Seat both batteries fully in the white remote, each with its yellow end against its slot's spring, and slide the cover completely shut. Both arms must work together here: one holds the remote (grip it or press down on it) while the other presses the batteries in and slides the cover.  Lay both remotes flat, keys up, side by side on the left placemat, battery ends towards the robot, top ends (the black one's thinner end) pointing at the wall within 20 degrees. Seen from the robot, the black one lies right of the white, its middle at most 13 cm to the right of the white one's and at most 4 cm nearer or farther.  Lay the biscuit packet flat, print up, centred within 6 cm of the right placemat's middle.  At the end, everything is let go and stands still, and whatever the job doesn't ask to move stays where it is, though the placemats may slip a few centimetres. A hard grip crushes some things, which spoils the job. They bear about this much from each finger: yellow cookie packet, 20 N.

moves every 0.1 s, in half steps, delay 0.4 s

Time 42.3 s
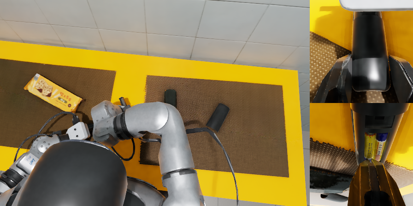C574 R487684289535592515460501592000e504622275 L460686281581549534539500408040e404644227

R509476505491500513526
R511480510483500527526
R504492505488498523517
R490498493491494513500
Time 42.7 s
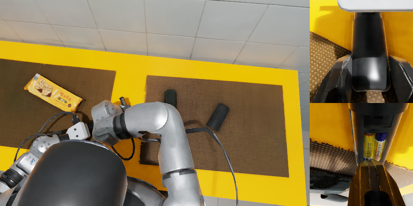C574 R487684290536592515460500592000e505621275 L460686281581549534539500408040e404644227

R488502489495496504500
R495502493
R496502495
R497502494
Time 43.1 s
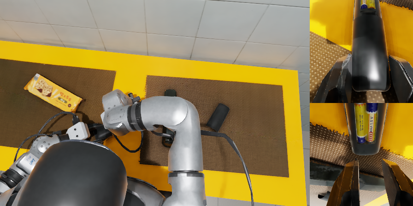C574 R490680293527596511461500592024e512618277 L460686281581549534539500408040e404644227

R498502495
hold
hold
hold
